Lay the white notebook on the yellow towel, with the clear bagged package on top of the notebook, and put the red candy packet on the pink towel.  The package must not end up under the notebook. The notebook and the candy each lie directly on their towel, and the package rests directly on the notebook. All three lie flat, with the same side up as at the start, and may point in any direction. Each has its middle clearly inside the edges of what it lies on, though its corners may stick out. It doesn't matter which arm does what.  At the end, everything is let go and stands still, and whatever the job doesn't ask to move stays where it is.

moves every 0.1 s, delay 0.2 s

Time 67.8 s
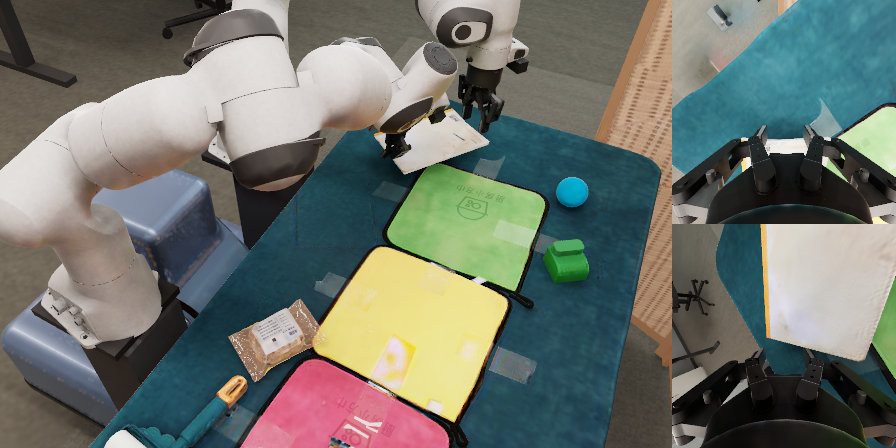C546 R523711513475587542539549422059e474606401 L580713532500600497545497411055e498569522

R526478487506503492500 L456500460500499506500
R526478482506503491500 L456499455500499506500
R525479479506502491500 L455499452501499506500
R526478487506502491500 L457499461501498506500
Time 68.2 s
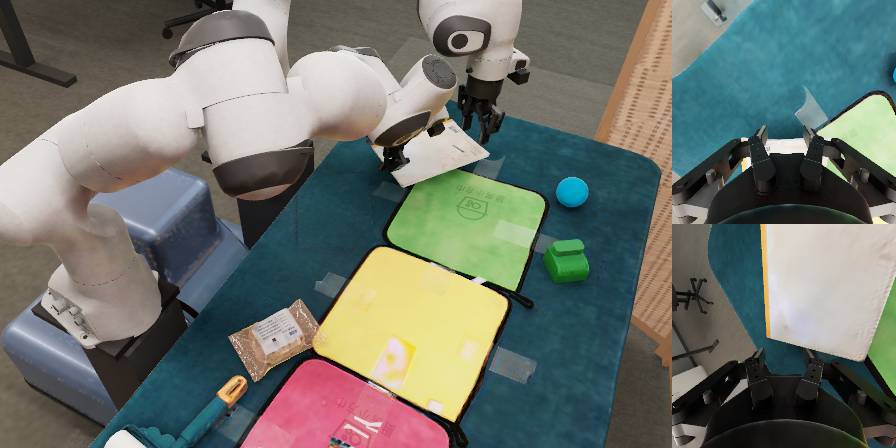C546 R521712503475587542539549422059e471603394 L578713521500600496545497411055e497568519

R526478483506502492500 L456499457501498506500
R526478480506503492500 L456500454501498506500
R527478489506503491500 L458500463501499506500
R527478484506503491500 L458500458501499506500
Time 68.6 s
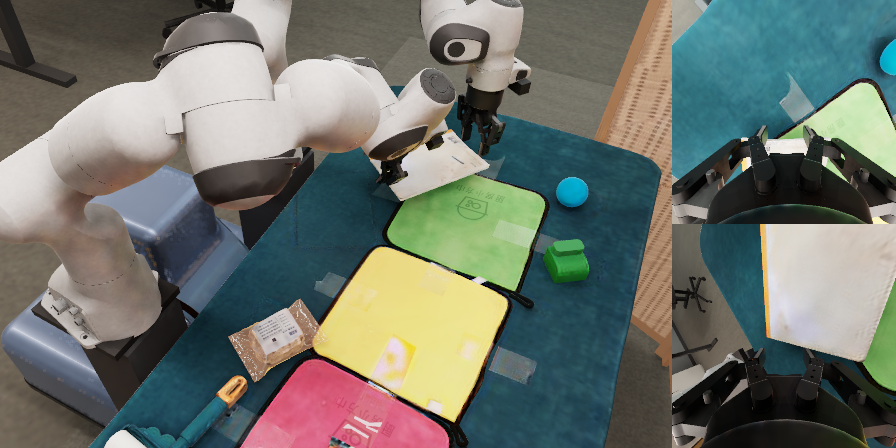C546 R519712492475587542539549422059e468601387 L576713511499600496545497411055e496568517

R526478481506502491500 L457499454501499506500
R528478489506502491500 L459499463501498505500
R527478484506502491500 L458499459502498505500
R527478480506502491500 L458499456502498505500
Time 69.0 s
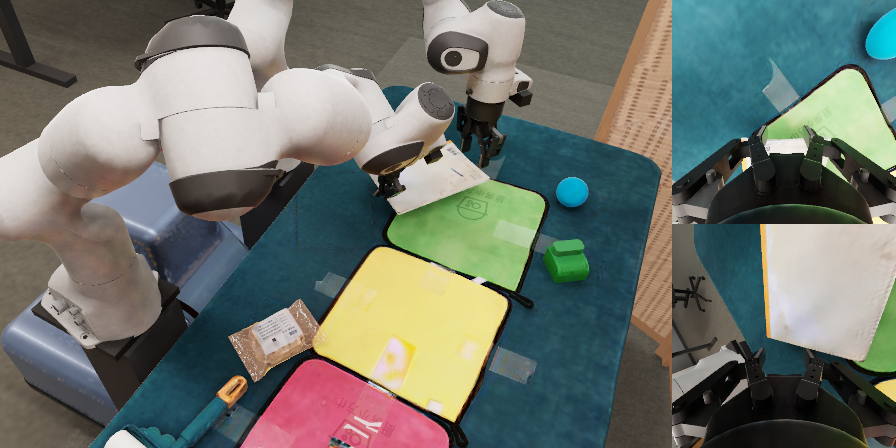C546 R517712482475587543539550422059e464598381 L575713501499600496544497410055e496567514

R528477489505502491500 L459499464502498505500
R528478485505502491500 L459499460502498505500
R528478481505502491500 L459499456502498505500
R530477490505502492500 L461500465502499505500
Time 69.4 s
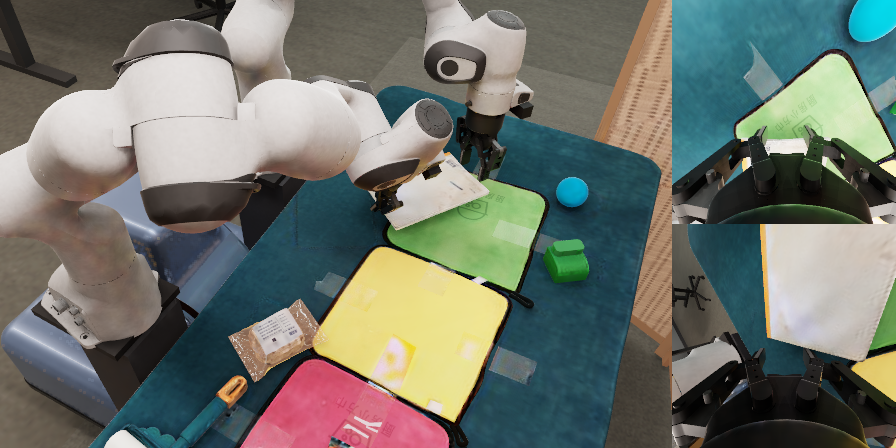C546 R515713472475587543539550422059e459596374 L573713491499600495545496411055e495567512

R529477484505502492500 L461500459502499505500
R529477480505501492500 L462500455502499505500
R531477488505501491500 L464501464503499505500
R531477483505501491500 L463501459503499505500
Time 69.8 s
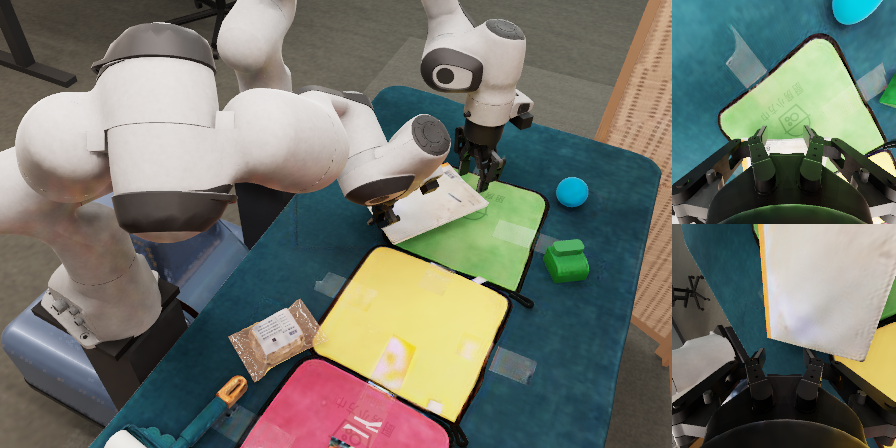C546 R513713463475586544538550422059e455595370 L570712482499600495545496411055e495567510

R530477480505501491500 L463503456503498505500
R531477488504501491500 L464504464503498506500
R531477483504501492500 L464505459503499506500
R530477480504501492500 L464506455503499506500
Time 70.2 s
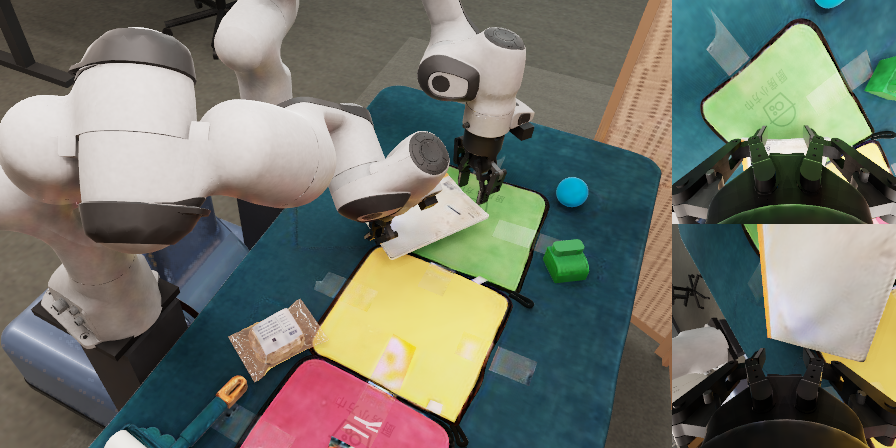C546 R512713453475586544538551423059e449593365 L569711472499600494545495411055e494568507

R532477488504501491500 L466506463503499506500
R531477483504501491500 L466506458503499506500
R531478479504501491500 L465506455504499506500
R532478487504501491500 L466505463504499506500
